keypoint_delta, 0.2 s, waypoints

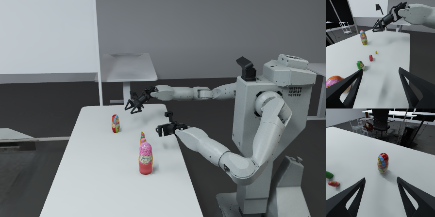R -235 775 2082, -71 48 -51, -58 -1 81, 78. L 0 786 1805, -52 28 81, 84 1 54, 88. Base. Camera 911, 0 34 94, 100 0 0

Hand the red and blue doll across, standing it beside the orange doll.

R486502499499499498497501508 L501493516508496504498496503 B500500500
